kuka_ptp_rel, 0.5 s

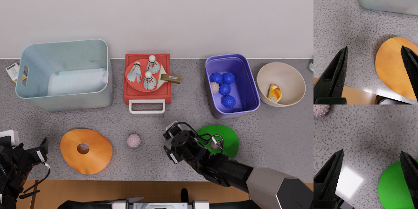R joints 51 100 -54 4 -13 9, 270 -56 123, 49 33 -81, 60 -80 3, 73. L joints 17 62 -39 15 -3 1, 245 394 208, 72 18 -68, 25 -97 0, 74. Camera 121 6 873, 36 0 -93, 0 -100 0

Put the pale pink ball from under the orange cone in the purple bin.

R: PTP_REL {A1 3.99, A2 18.87, A3 -26.97, A4 11.50, A5 7.76, A6 -8.34}
R: GRIP(74.2)
L: PTP_REL {A1 0.24, A2 0.10, A3 -0.22, A4 0.08, A5 -0.08, A6 0.05}
L: GRIP(73.7)
